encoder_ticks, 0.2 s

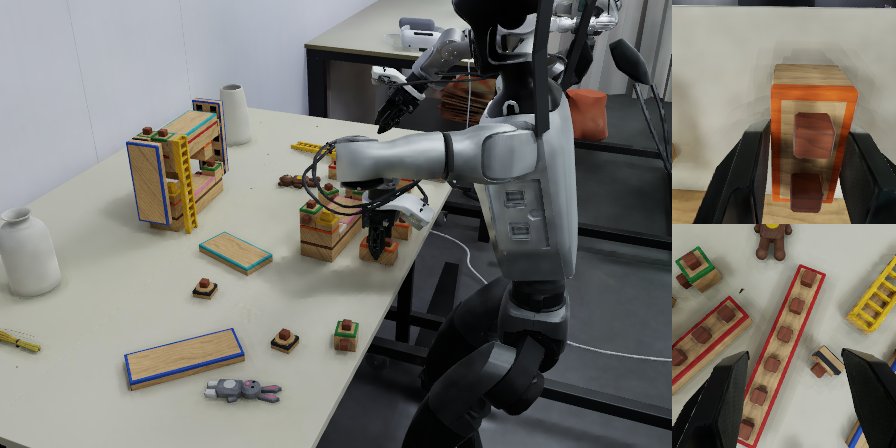R joints -83 -104 79 -5 90 37 18, 303 -269 130, 58 24 -78, 38 -93 -1, 47. L joints -97 43 -99 -20 10 -2 -65, 200 40 18, 0 1 -100, 0 100 1, 31. Camera -87 1000 638, 31 -81 -49, -93 -36 0
1106,862,2947,1996,3076,2472,2254,47,944,2543,923,1817,2167,2021,1305,31

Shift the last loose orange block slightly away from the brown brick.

1106,862,2947,1996,3076,2472,2254,47,950,2544,919,1815,2179,2023,1315,0
